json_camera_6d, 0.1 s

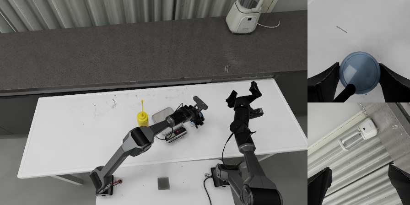R 421 -63 838, 36 -78 52, -47 33 82, 98. L 256 75 1058, 49 9 87, 60 69 -41, 62. Camera 1018, -1 -51 -86
{"right": {"position": [0.421, -0.063, 0.838], "rotation": [0.809, 0.534, 0.245, -0.468, 0.332, 0.819], "gripper": 0.098}, "left": {"position": [0.256, 0.075, 1.058], "rotation": [0.633, -0.721, -0.282, 0.598, 0.686, -0.413], "gripper": 0.062}}

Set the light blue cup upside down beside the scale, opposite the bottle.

{"right": {"position": [0.421, -0.063, 0.837], "rotation": [0.807, 0.536, 0.248, -0.469, 0.329, 0.819], "gripper": 0.100}, "left": {"position": [0.251, 0.080, 1.052], "rotation": [0.648, -0.716, -0.260, 0.596, 0.689, -0.412], "gripper": 0.051}}
